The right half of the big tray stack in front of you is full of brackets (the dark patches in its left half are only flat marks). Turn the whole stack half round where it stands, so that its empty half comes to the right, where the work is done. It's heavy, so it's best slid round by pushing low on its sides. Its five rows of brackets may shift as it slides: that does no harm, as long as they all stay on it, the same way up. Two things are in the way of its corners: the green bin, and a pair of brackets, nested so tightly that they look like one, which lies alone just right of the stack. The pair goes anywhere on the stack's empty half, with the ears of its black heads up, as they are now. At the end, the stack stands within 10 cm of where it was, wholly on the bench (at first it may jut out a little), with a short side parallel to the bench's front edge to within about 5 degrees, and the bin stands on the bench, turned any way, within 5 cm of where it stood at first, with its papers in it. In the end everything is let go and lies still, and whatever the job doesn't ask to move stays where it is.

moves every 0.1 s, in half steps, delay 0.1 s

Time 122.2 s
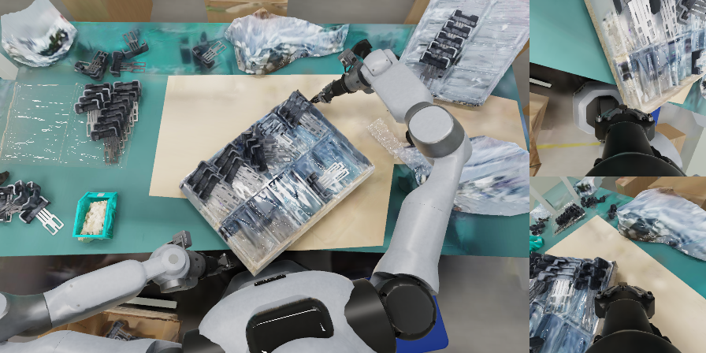C573 R542777402444582511558529576000e600668317 L477777266547588507583453530000e374663224

R562492419497530508500 L427490575533516493500
R572494399496530512500 L409492586535518494500
R567490395497528513500 L406492590539522495500
R574494393499528514500 L402492596540524498500
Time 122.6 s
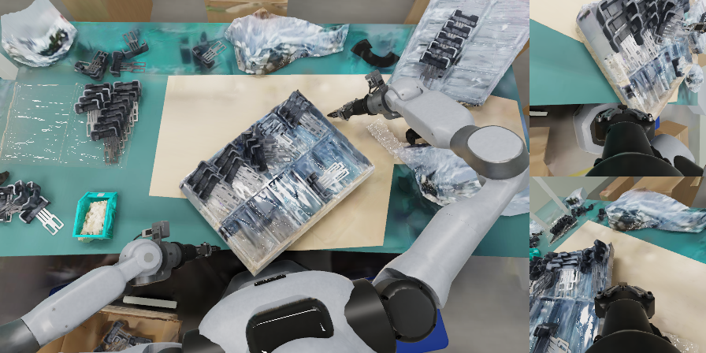C573 R557776388444580522571533563000e620663302 L464774280554582519583444506000e372662211

R572490396501524516500 L403492594538526499500
R576492397502524514500 L400492598539530502500
R577490403502526511500 L400494595536532502500
R575490401498530509500 L402494599532534504500
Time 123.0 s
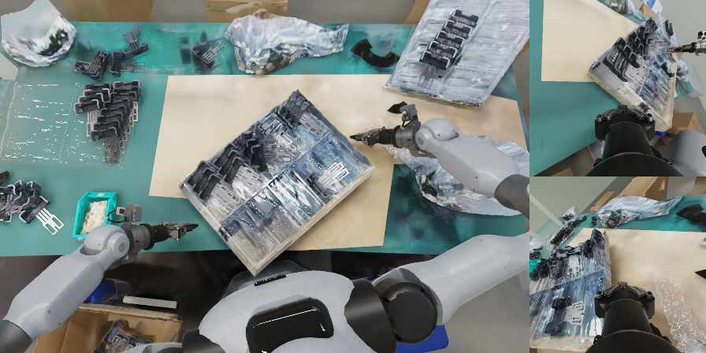C573 R577775365443574535579539546000e640665270 L444772299562573529578447467000e373662212

R574490400495534506500 L402496599531536506500
R559492399493540500500 L416504604528536506500
R549494399489546494500 L423514607524534505500
R504496405486548492500 L462518599520532503500
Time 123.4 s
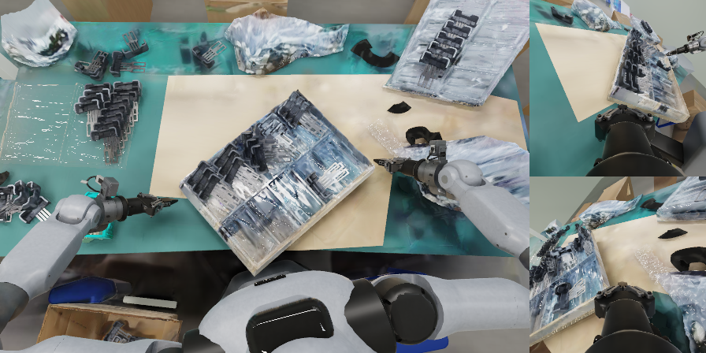C573 R592776347454577545589540522000e647670241 L430771317568569526567457440000e374662227

R477504415484548491500e490496417 L490524588518528503500
R435502427484546488500e497492480 L530526566514526501500
R423508436482548484500 L550526553513524500500
R414506447484536488500 L551522536508520499500
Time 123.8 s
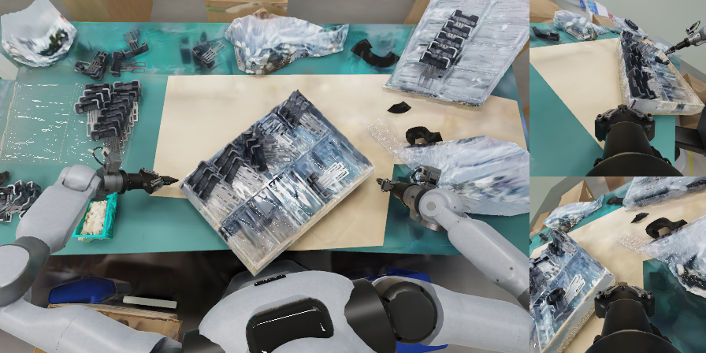C573 R590778331482586549593530481000e646671227 L432775333572566521554466423000e381666248

R429504461489526492500 L541516529506516499500
R454500485494514495500 L526508512503508500500
R466500499 L520504497
R479498514 L515502487
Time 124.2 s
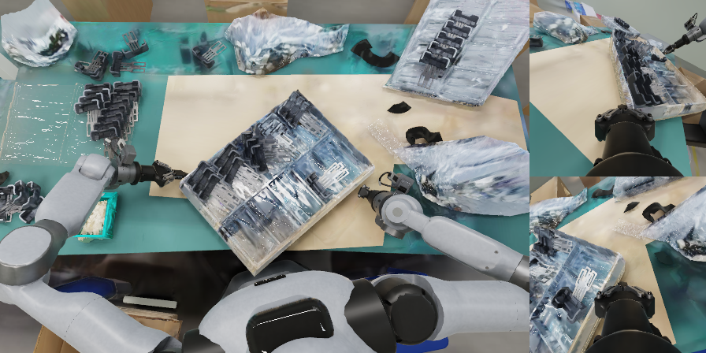C573 R578779326495590544590523463000e647671242 L439778337574565517546468417000e385670256

R482500517 L516500482
R489498522 L512498481e498480496
R489496527500500503500 L510498480500500503500e496478495
R490492540502500507500 L510500470499500504500
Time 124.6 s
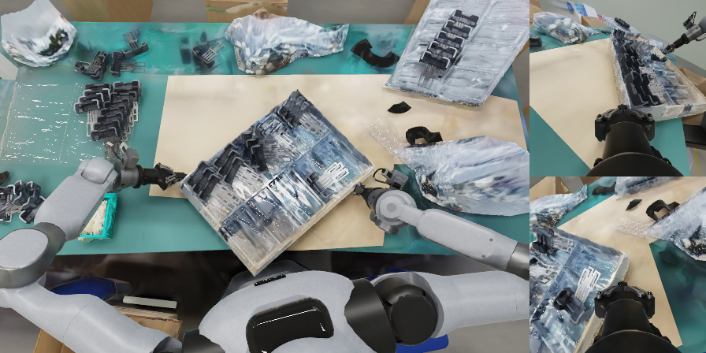C573 R576780327496591542590522462000e647669250 L440778336573566519548470418000e384668254

R491490548503498510500 L512500464498498503500
R491488558503498510500 L514500458495494504500
R491486568503498510500 L515500454495492504500
R487484576503494510500 L517500448495492504500
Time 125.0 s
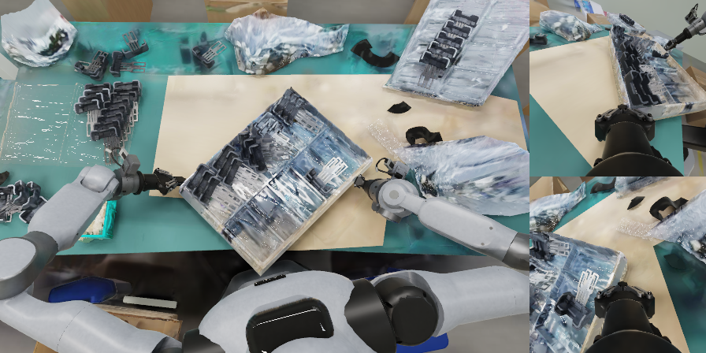C573 R576781335490591540589526462000e646668256 L440778331568569523555472421000e381663248

R486484577502494511500 L518500446494490505500
R486484577501492508500 L523498447491490506500
R485484576502492507500 L524496448492488504500
R481486574502492507500 L528496451490488503500
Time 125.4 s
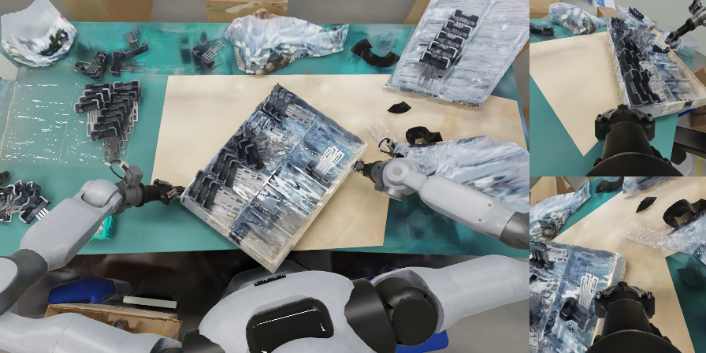C573 R574781346485591538589530465000e644666264 L440779324562574527564473428000e377660240

R479486574501490506500 L529498449490486503500
R477486573502488504500 L531496453490486503500
R475484572503486502500 L532496451489486502500
R473488565500486503500 L532496454488484503500
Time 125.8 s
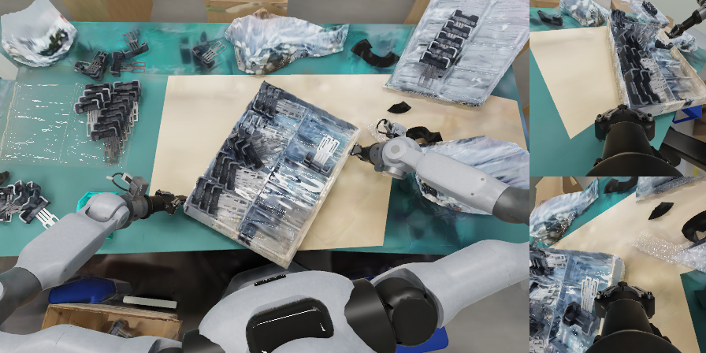C573 R572780358480591535590531471000e639662276 L441779317554578530574472439000e375659232

R469488567502486504500 L535496454486484502500
R466486567503486502500 L540494455487484500500
R464486563503484502500 L538494456487484500500
R460486562505484504500 L539494459487484500500
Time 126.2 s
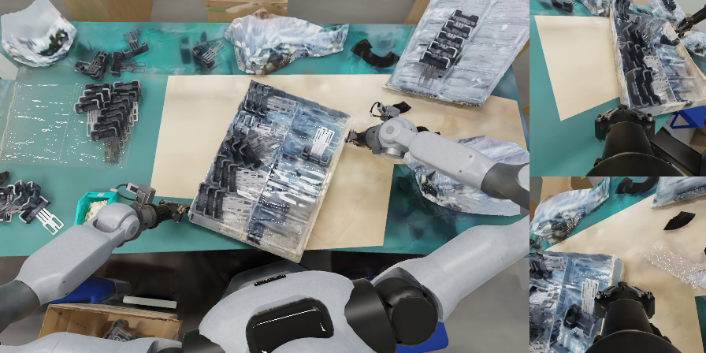C573 R568780369477592533593531479000e633659287 L444779310546583531584471453000e374658227

R460488562505484504500 L541492463487484497500
R457488560505482504500 L542492464487484497500
R455488559505482504500 L541492466487482497500
R452488556505482504500 L544492466485482496500
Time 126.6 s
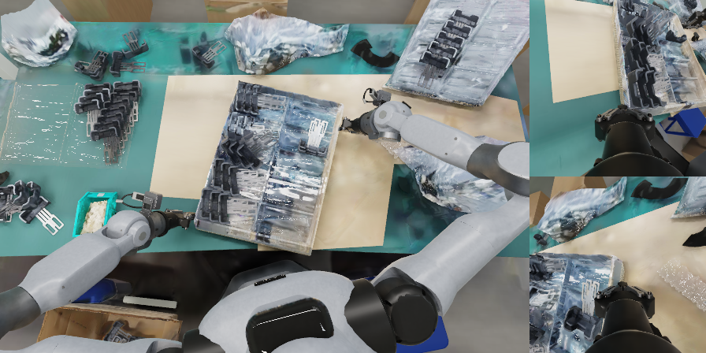C573 R564780380473591531595531491000e626657297 L447779304540587530590469469000e374658225

R448486556505482504500 L544494466485484496500e504490518
R446486554505480506500 L545494467485484496500e506488525
R443486552507480508500 L544494468485484496500
R448488546507482508500 L539494475486486495500
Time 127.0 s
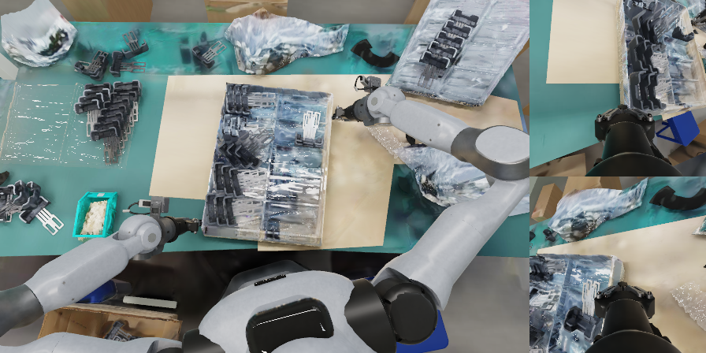C573 R556780392468590530595532505000e617658306 L453779298536590525593466489000e374657228

R450488540504484508500 L539494479489488494500
R453488532504488508500 L533494483492490494500
R455488526504490508500 L532494484492492494500
R476488509502492507500e480488513 L512492497495494496500
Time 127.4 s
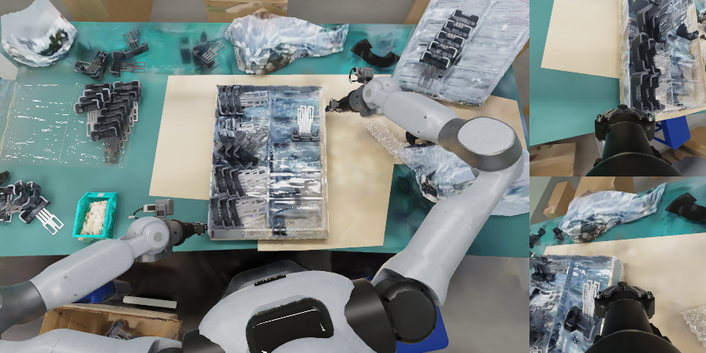C573 R551779398463588530593534514000e612659310 L457779295535591523593463501000e375657230

R492486497501494506500e493480502 L500492507
R511486483 L483490519
R525490477 L468490529
R523496483 L473492522
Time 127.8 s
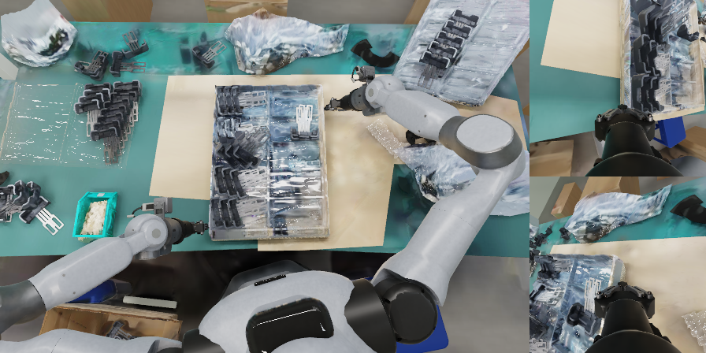C573 R552778397460587529592536517000e612657310 L456778296537591521593462501000e375657230

R505496494 L489496512e502488504
R494496498 L499498504e502490507
R496496499
R496496499
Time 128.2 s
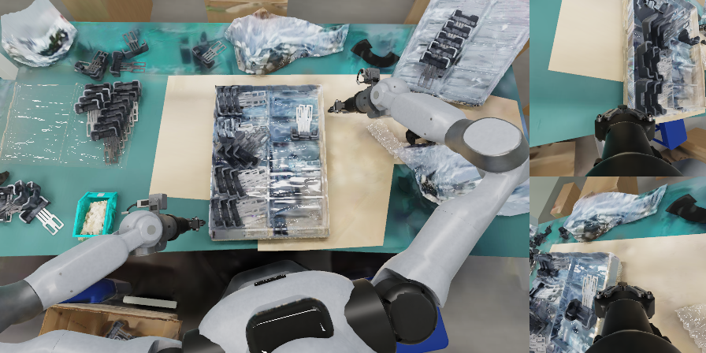C573 R555778395460587529592536517000e614657308 L453777298536590522593462502000e375656229

R496496499
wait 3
R514488505508500503500 L490488500
R527476513514500505500 L477476500
R545464517520502507500 L456472502512496501500
R546458515523500510500 L439476501520494503500
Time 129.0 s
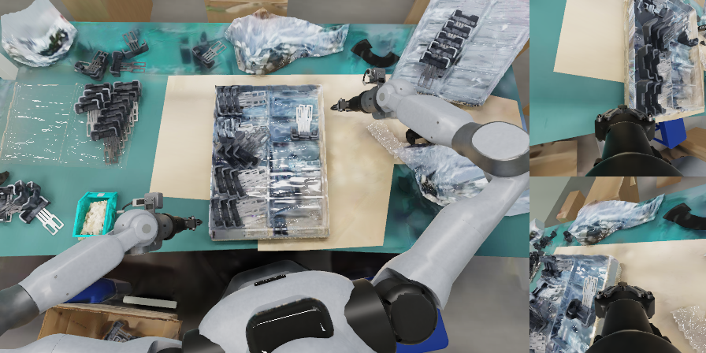C573 R559772398457583537590538521000e619656304 L448773299535590526593463500000e374657219

R538472506515500507514 L412486493530490507500e494532352
R523484503508502503508 L386488494537488514500e512556316
R515482504509500504518 L378486488536486512500
R522478504512500504512 L376480491533484513500
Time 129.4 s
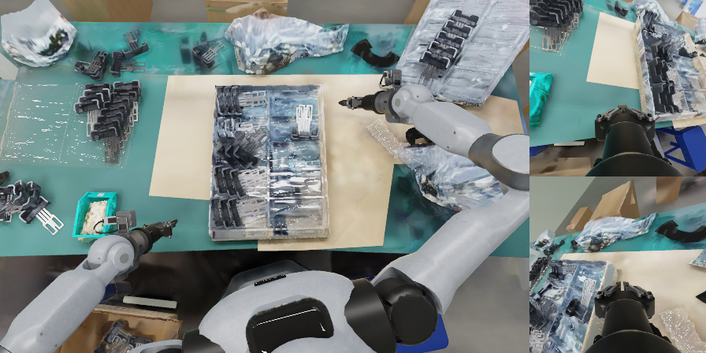C573 R564767399454577544589540524010e625656297 L426770298526583549596472498000e376665190

R529476502512502504526e521496473 L372474496527486513514
R526474502512500507519e521496473 L370468496523488515514
R529474502514500505529 L363464499518490516527
R532476501512502504520 L365468493513492515519
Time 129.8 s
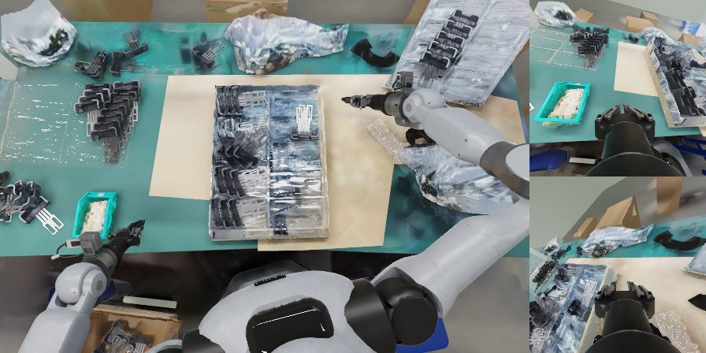C573 R570762400451571551587540528040e630656292 L401765297513575564598482501018e386675166

R526472499514500505529 L359466493512494517514e517486471
R526472499514500505520 L360468492511496516505e508478483
R527476498511502506526 L360472492508500516500
R524476501511500506517 L360474492509500514500
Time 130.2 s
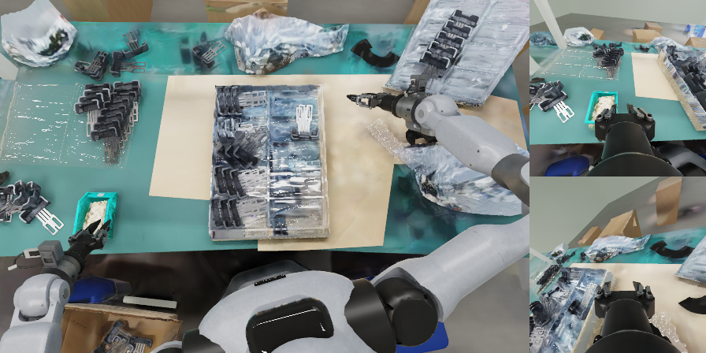C573 R575756400448564557586541531073e634658285 L375758297505571571600493500031e389674161

R517482501508500503516 L379486493510500513500
R516488502506502502509 L401498498509500512500
R509494502504500501505 L444522505502500507500
R504500498 L472538511
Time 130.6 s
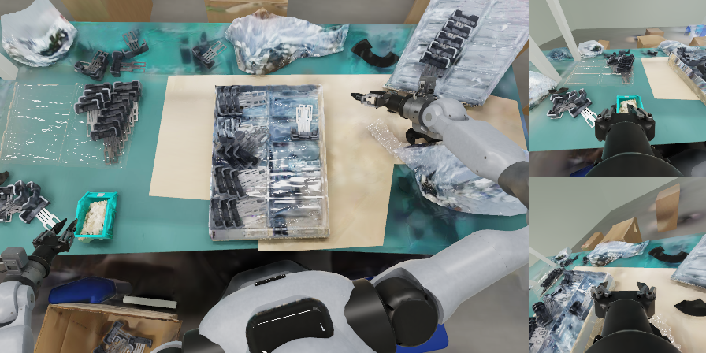C573 R577753400447560560585542533089e636658282 L355757297501566575600500499031e388673162

R504502501 L491526508
R504502501 L494510501
R504502501
R504502501
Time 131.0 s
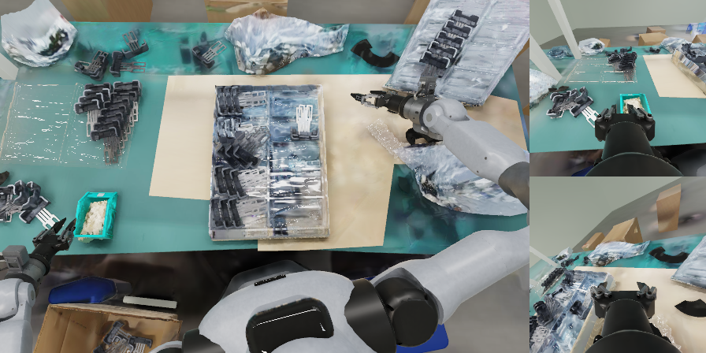C573 R577753400447560560584542534089e636659282 L355760298501567574600500499031e385673166

R504502501
R504502501
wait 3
L500514507
L502530514
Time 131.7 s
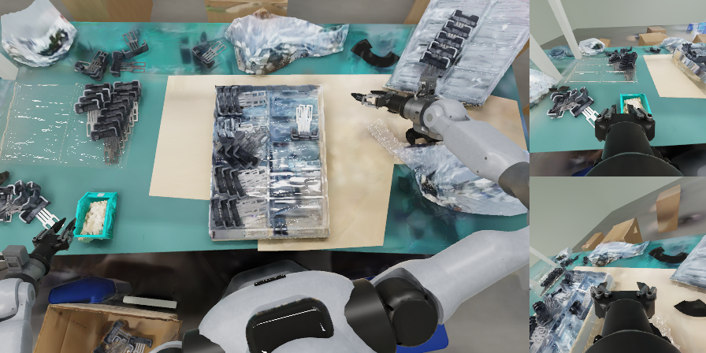C573 R577753400447560560585541534089e636659282 L354761299500566575600501499031e384672167

L502540517
L501542516
L499540514
L499542514
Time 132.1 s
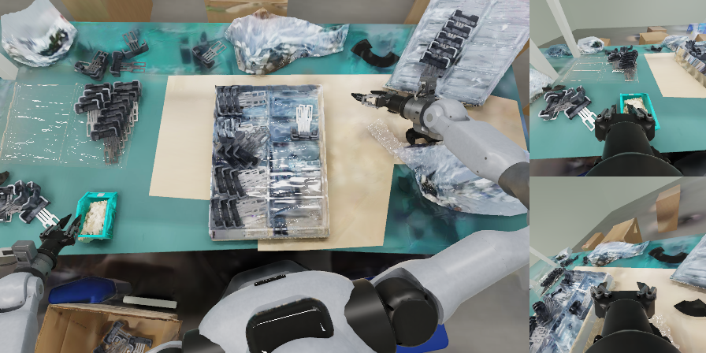C573 R577753400447560560585541534089e636659282 L355767303500566575600500499031e381670173

L500538513
L500536510
L500526500497500500469
L499514494497500500469
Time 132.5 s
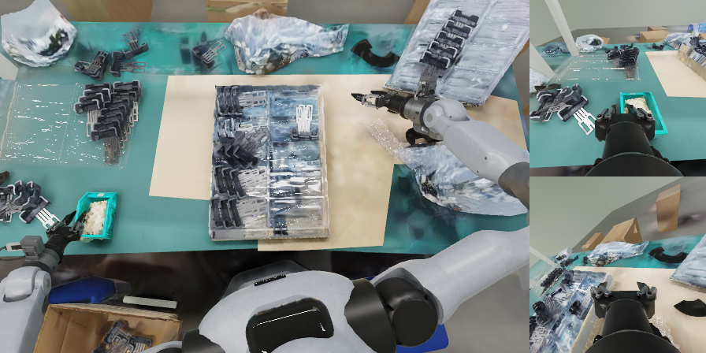C573 R577753400447560560585541534089e636659282 L355773306500566575600501499026e378668182

L499506494498500499480
L501504496
L501504496
L501504496
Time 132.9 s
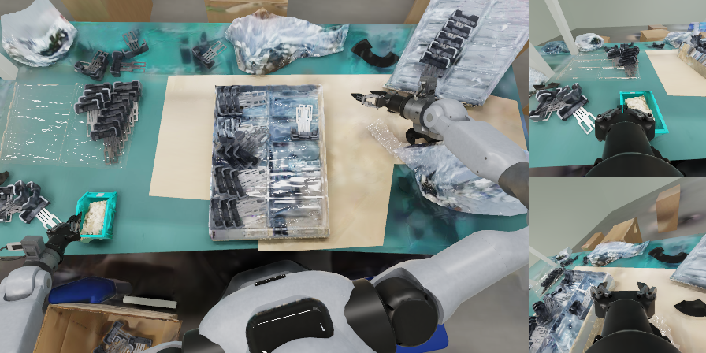C573 R577753400447560560585541534089e636659282 L354774306501566575600500499003e377667182

L501504496
L501504496
L501504496
L501502498
L501502498
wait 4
L504482498
L506464499
L529450515503504500498
L551440536507508500498
L586456545507514500498
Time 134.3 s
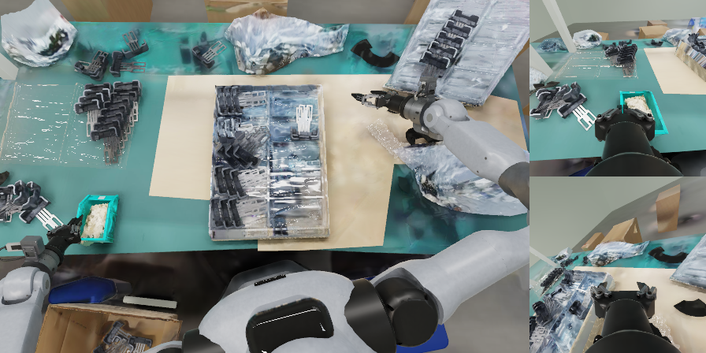C573 R577753400447560560585541534089e636659282 L359771304502569572600500497003e379669178

L606474546506518502498
L623484546504520501498
L626490543504520498498
L618492540504520498498
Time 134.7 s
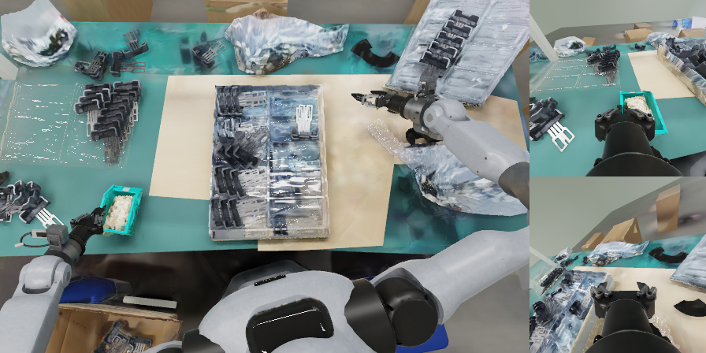C573 R577753400447560560585541534089e636659282 L383768312512568572599500484003e378668181

L608492537503518500498
L581490529503514500498
L557490524503510500498
L523492515
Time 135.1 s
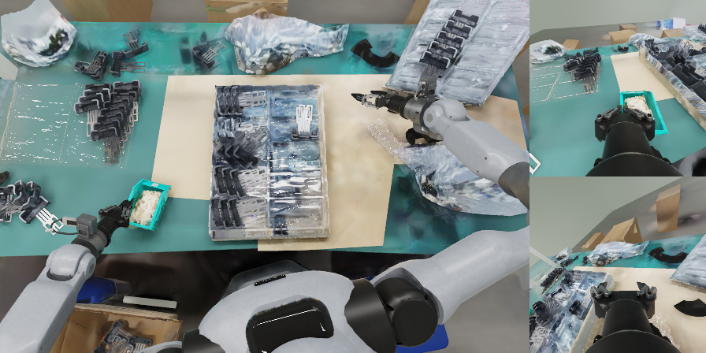C573 R577753400447560560585541534089e636659282 L399768316519568571597500474003e375666188

L509488512
L500488510
L500488510
L500488510
L500488510
L498490509
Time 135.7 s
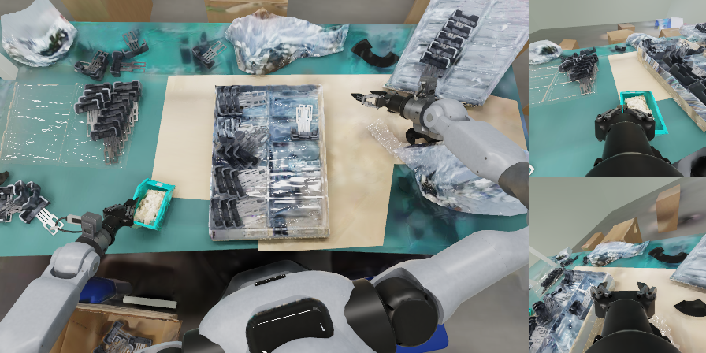C573 R577753400447560560585541534089e636659282 L401768317520568571596500473003e375665190

L500492507
L498494506
L499496504
hold
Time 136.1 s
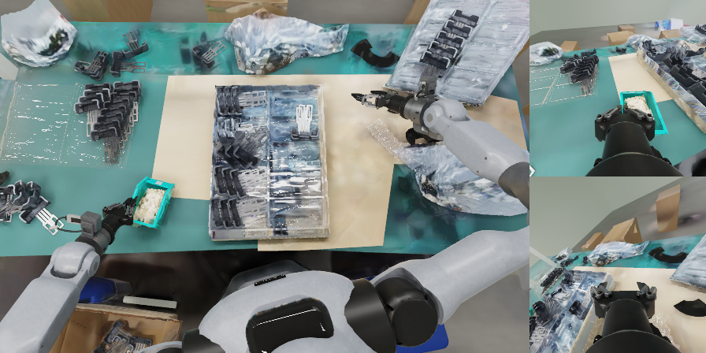C573 R577753400447560560585541534089e636659282 L400767317520567571596500473003e375665190

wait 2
L500514500
L500530500
L500548493
L498550489
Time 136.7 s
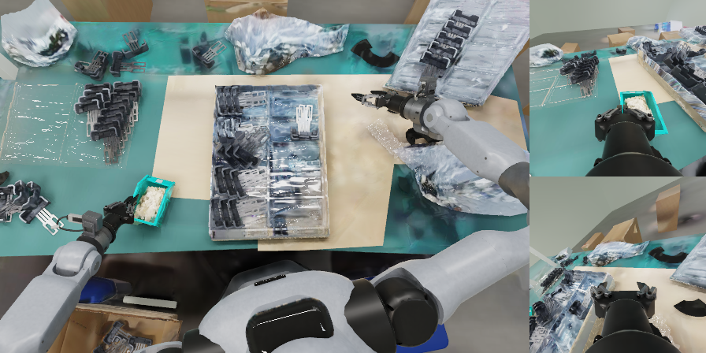C573 R577753400447560560585541534089e636659282 L400770319520566572596500473003e374664193

L500532490
L500518490
L500510493498500499526
L500508493498500499526
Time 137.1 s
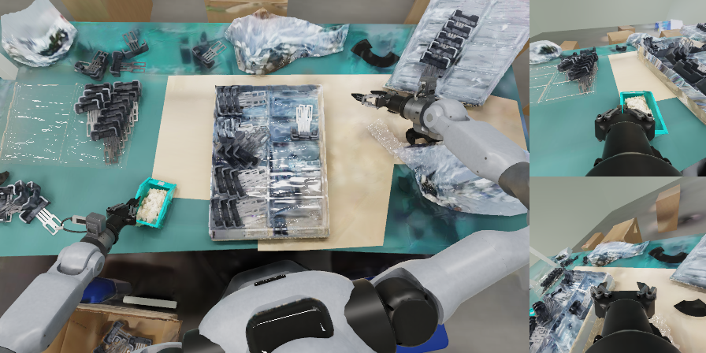C573 R577753400447560560585541534089e636659282 L400773319520566572596500473005e374664197

L502510491497500500520
L502510491497500500505
L502506494
L501504496
